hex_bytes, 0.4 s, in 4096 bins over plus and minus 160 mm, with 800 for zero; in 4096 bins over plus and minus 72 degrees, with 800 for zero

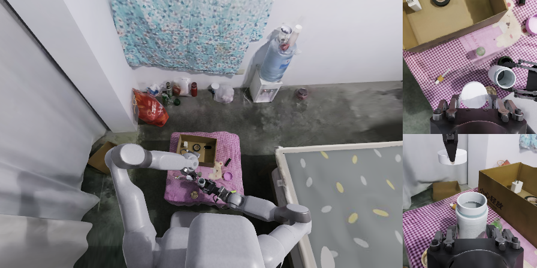R 24 1346 309, -72 50 49, 56 0 83, 50. L -45 1230 320, 0 100 0, 88 0 -48, 48. Camera 1446, 2 89 46, 100 -2 0

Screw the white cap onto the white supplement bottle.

78B6DDB7D8008008007A78017F7A33800800800F3F
